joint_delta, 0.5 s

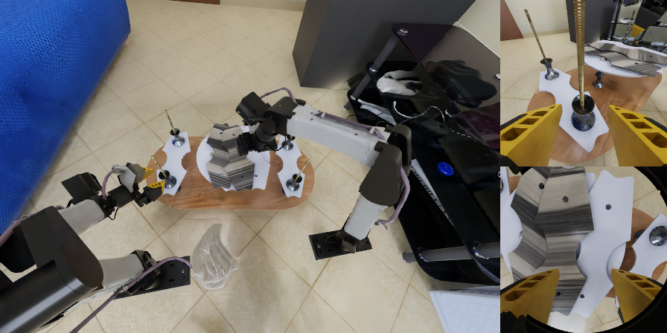R joints 41 109 95 -58 7 31, 340 -42 299, 31 11 -95, 16 -99 -6, 72. L joints 29 82 26 -1 69 55, 287 296 257, 63 -71 -31, -75 -66 1, 58. Camera -31 75 835, 48 -15 -86, -17 -98 8

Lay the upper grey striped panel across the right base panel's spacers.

R552591658400547600501 L500500500500500500501
